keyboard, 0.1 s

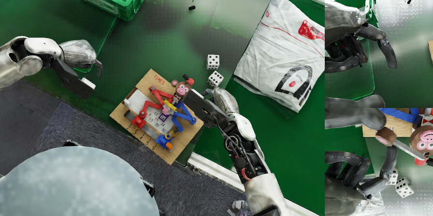R 110 1024 304, -61 79 13, 27 5 96, 24, tips 91 100 104, 39 138 133, 15 103 70, -4 109 76, -20 104 68. L -220 986 374, 11 96 -26, -81 -7 -58, 38, tips 96 -103 97, 41 -149 134, 15 -102 70, -3 -112 70, -17 -107 70. Camera 1157, 0 96 27, 100 0 0

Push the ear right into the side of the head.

R> d1 f3 i1 l2 x24 L> a11 f4 w7 k2 j2 z5
